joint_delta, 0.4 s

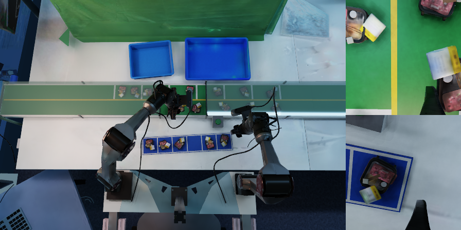R joints 1 80 -46 1 61 -16, 224 -290 94, -2 0 -100, 29 -96 0, 54. L joints -37 115 -91 -11 62 58, 331 14 90, 2 -22 -98, -100 0 -1, 36. Camera 13 2 1231, 24 3 -97, 2 -100 -2

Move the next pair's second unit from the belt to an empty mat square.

R500500500500500500499 L416453573521458389472
